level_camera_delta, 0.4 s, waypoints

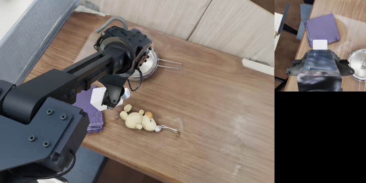R -53 524 302, -34 94 -1, 10 4 99, 32. Camera 617, 0 86 51, 100 0 0

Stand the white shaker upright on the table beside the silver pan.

R544496512499499464468
